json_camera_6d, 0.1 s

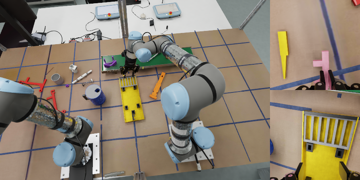R -47 -102 1014, -13 66 74, 94 -16 30, 62. L -785 161 1015, 2 42 91, 99 11 -7, 10. Camera 1019, -2 -42 -91
{"right": {"position": [-0.047, -0.102, 1.014], "rotation": [-0.320, -0.736, 0.596, 0.939, -0.163, 0.302], "gripper": 0.062}, "left": {"position": [-0.785, 0.161, 1.015], "rotation": [0.123, -0.903, 0.411, 0.992, 0.106, -0.065], "gripper": 0.010}}

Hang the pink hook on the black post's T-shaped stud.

{"right": {"position": [-0.039, -0.137, 0.913], "rotation": [-0.423, -0.653, 0.628, 0.855, -0.056, 0.516], "gripper": 0.061}, "left": {"position": [-0.785, 0.161, 1.014], "rotation": [0.123, -0.903, 0.411, 0.992, 0.105, -0.066], "gripper": 0.000}}
